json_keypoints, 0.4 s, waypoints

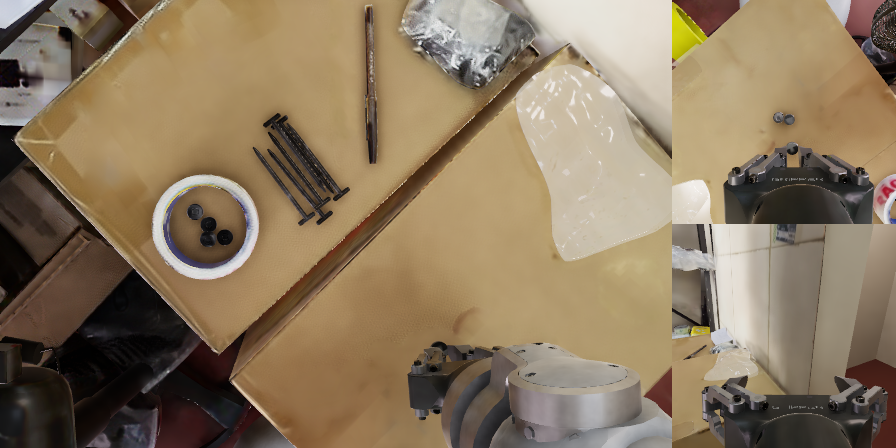R 420 -342 180, 93 26 -28, 27 -96 1, 102. L 461 16 102, 0 0 -100, -10 99 0, 14. Camera 593 151 720, -3 -7 -100, 2 -100 7
{"right": {"points": [309.0, -373.2, 213.8, 403.6, -283.7, 180.1, 436.5, -400.9, 180.9]}, "left": {"points": [461.2, 15.3, 222.4, 459.4, 32.7, 102.5, 462.9, -1.0, 102.3]}}

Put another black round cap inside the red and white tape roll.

{"left": {"points": [494.4, 72.5, 238.8, 493.2, 82.5, 118.8, 495.9, 62.7, 118.8]}}
